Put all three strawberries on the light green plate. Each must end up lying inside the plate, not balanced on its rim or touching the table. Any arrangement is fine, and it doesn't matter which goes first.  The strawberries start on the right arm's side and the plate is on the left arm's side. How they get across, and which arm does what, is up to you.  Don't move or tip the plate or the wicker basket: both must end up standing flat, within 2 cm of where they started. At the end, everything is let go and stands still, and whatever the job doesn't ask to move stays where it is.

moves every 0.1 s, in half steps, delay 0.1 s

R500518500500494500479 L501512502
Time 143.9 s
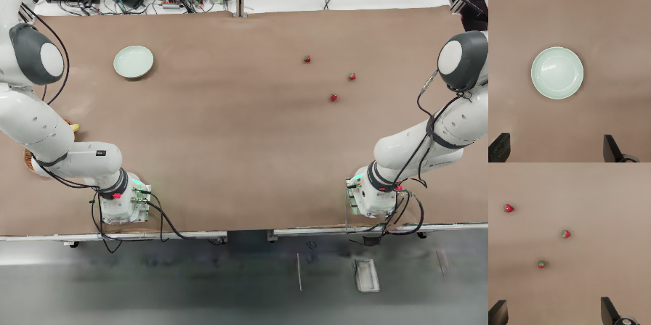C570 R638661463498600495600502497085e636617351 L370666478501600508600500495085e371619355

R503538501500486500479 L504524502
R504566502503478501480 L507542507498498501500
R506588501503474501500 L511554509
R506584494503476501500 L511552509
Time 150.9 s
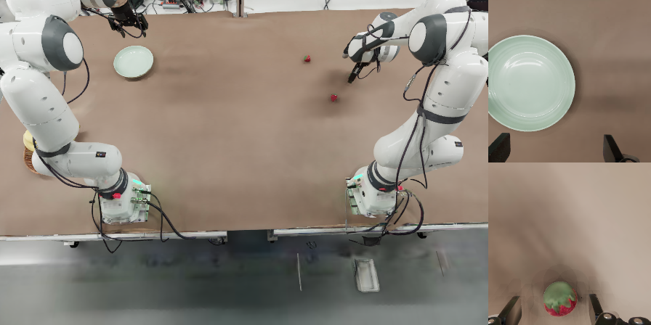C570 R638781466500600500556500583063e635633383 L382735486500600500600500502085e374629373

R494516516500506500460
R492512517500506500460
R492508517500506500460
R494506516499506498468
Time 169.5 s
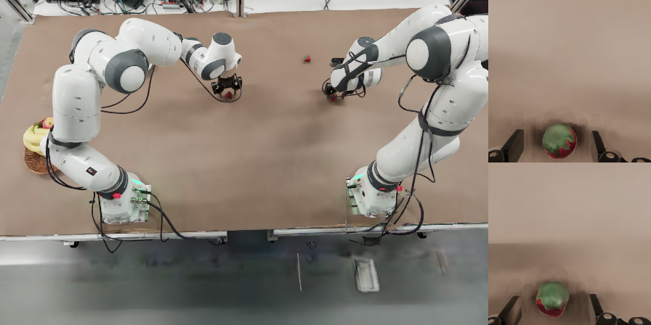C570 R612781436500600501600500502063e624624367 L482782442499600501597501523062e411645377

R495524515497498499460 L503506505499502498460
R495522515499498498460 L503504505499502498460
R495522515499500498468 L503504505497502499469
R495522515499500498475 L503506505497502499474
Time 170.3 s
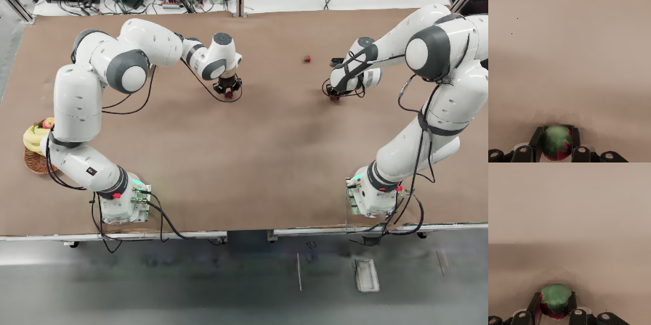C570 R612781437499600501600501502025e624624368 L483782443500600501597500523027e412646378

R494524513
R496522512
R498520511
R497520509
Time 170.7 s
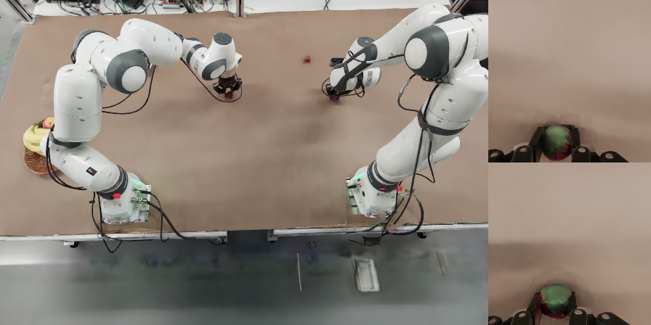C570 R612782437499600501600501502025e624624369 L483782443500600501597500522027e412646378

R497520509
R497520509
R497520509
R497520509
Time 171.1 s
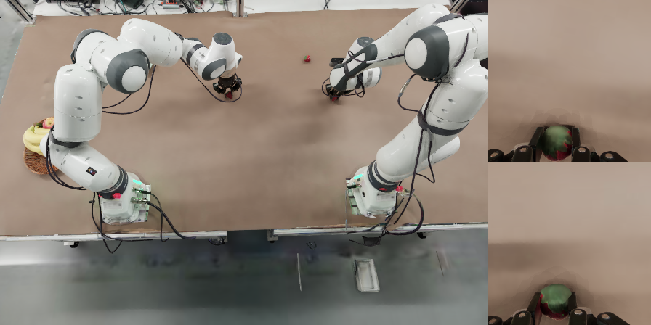C570 R612782437499600501600501502025e624624369 L483782443500600501598500522027e412646378

R497520509
R497520509
R497520509
R497520509
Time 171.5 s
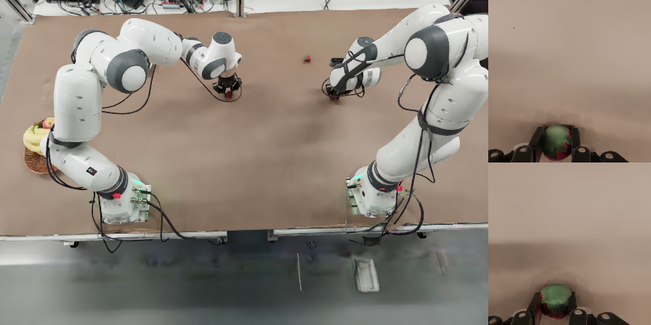C570 R612782437499600501600501502025e624624369 L483783443500600500597500522027e411646378

R497520509
R497520509
R497520509
R497502509 L501486497
R497486509 L501470497
R487450509 L490436499
R478418503 L480404506502504499490
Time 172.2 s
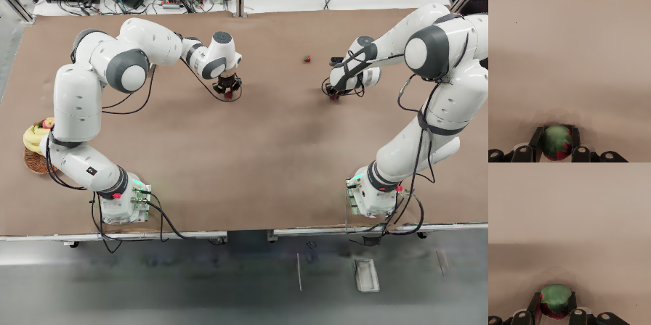C570 R611781439499600501600501502025e624624367 L483782443500600499597501522027e410645378

R454408499 L455394515
R433406494 L431396519
R428420490 L419414515503504501490
R419448486498502494490 L406440510
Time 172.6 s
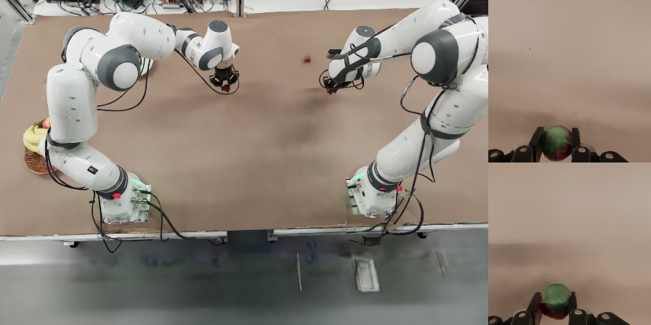C570 R601769440497600501600503503025e624621362 L476770448500600499598500520027e406641377

R416470489497502492490 L403458506
R419484494497502492490 L405470505503504501490
R417492497497502492490 L405472508
R417496502499502491490 L404472511506504498490
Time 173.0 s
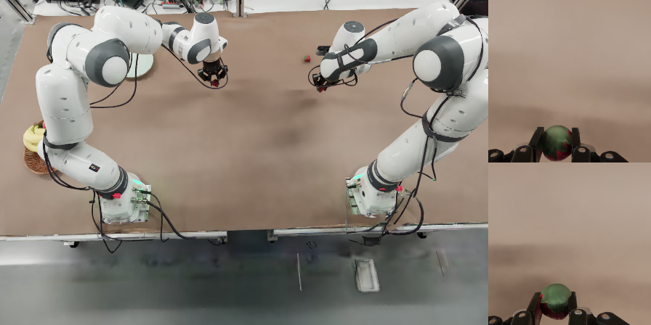C570 R589766439496600500600504504025e623620359 L464769451499600497598502518027e400637376

R420502505499502491490 L408472513506504498490
R416506507498502489490 L406470514508504497490
R413508507498504489490 L405470515508502497490
R417510509498504489490 L406470514508502497490
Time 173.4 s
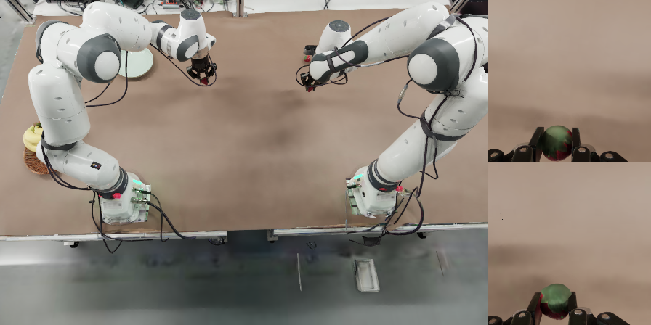C570 R575765439496600500600504504025e619622360 L452769454499600497599501516027e395635376

R414508511499504491490 L405472515508502497490
R414508511499502491490 L403472516507502500490
R418508511499502491490 L407472516507502500490
R416508510499502488490 L406472517509502499490
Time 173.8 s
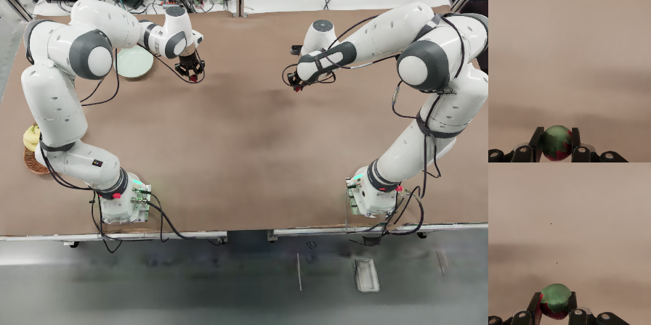C570 R561765439495600500600505504025e614624363 L438769458499600496599501514027e391634376

R414508511499504488490 L406470517509502499490
R417508512501504490490 L407470516509502499490
R413508514501504490490 L406470517507502500490
R413508514501504490490 L406472517507504500490
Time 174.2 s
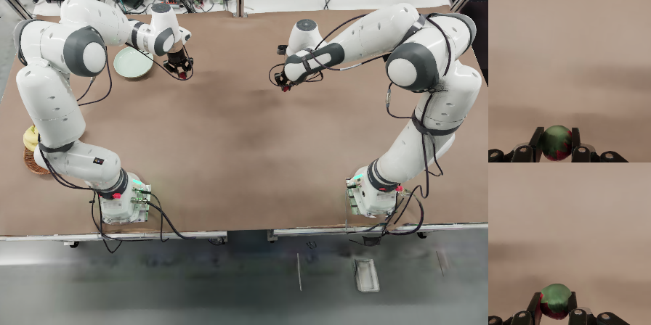C570 R547765439495600499600505504025e608628366 L425769462500600496599501513027e386633377

R418506513502504489490 L410472516507504500490
R413508514502502489490 L409472515507502500490
R413508514502502489490 L407472516507502500490
R416508515502504489490 L412470515507502500490
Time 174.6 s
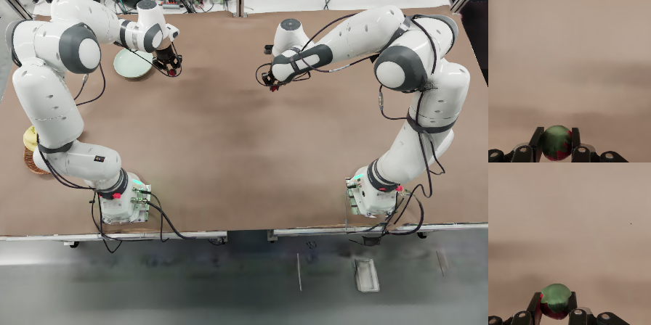C570 R533765440495600499600505504025e603632369 L412769467500600497599501510027e382633378

R415508516502504489490 L410470516507502500490
R414508518502504489490 L408470517507502500490
R416508517504504488490 L411470518507502500490
R414510518504504488490 L411470521507502500490
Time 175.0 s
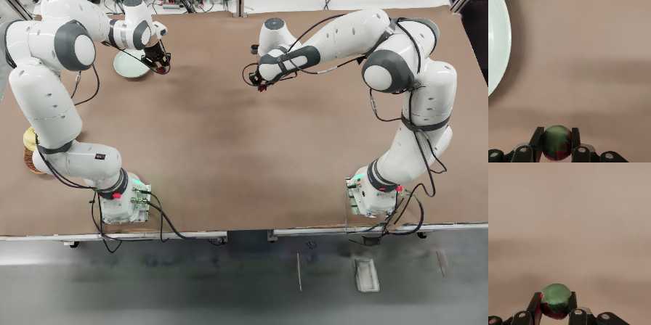C570 R519765440495600498600505504025e596637371 L399769470500600497600500509027e378633378

R411510518504504488490 L410470523507502500490
R414510518505504489490 L415470527507502500490
R412510522507504488490 L413472528507502500490
R412510522507504488490 L413474531506504501490
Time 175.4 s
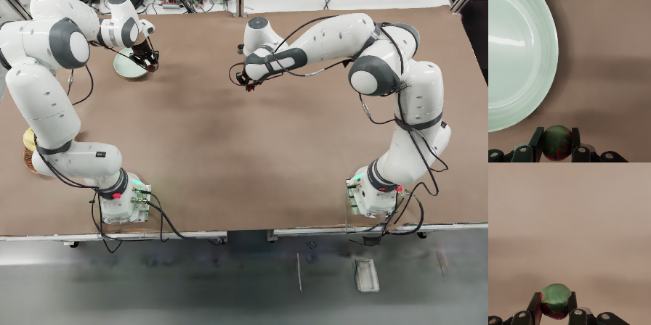C570 R505765440495600497600505504025e590644373 L386768473501600498600499507027e374633379

R413510521507504488490 L414478530506504501490
R413522521507504488490 L416492532
R412532522507506488490 L417508533
R419538522507506488490 L423518532502502503490
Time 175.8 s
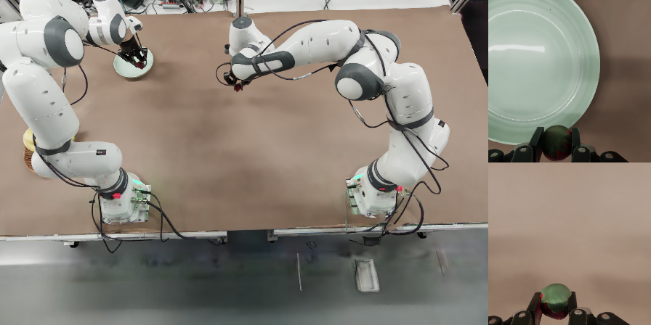C570 R490766440495600496600505505025e582654376 L372768476501600499600499505027e369634380

R432558524507506488490 L436540530
R446574524509506489490 L452554529504504502490
R469576523509506489490 L469556525
R484570520509504489490 L482550524506504501490
